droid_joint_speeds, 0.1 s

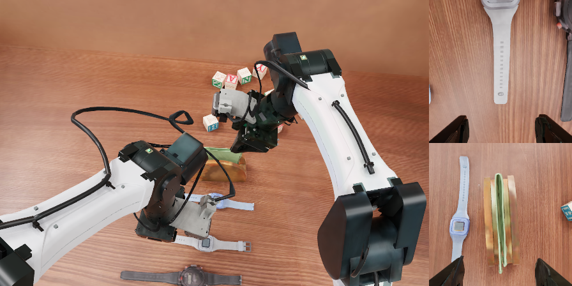R joints 16 127 122 -76 -29 -71, 423 -37 172, -1 50 -87, 100 0 -1, 49. L joints -33 100 69 -60 0 63, 254 88 92, -1 1 -100, -100 9 1, 43. Camera 40 -17 805, 50 3 -87, 10 -99 2

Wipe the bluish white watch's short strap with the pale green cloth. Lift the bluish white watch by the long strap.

[0.07, 0.03, -0.21, 0.19, 0.01, 0.02, 0.47, 0.00, 0.12, -0.24, 0.25, 0.02, 0.01, 0.53]
